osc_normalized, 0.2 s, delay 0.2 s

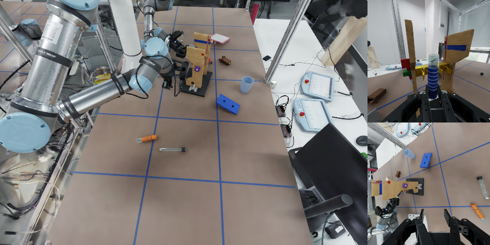R 315 -418 343, 10 44 -89, -19 -87 -46, 58. L 399 11 181, 80 -55 -25, -57 -82 0, 26. Camera 414 -1141 1008, -3 58 -82, 100 6 0

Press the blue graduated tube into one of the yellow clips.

[0.000, 0.000, 0.000, 0.000, 0.000, 0.000, -0.32, 0.049, -0.016, -0.009, 0.000, 0.000, 0.000, 1.00]
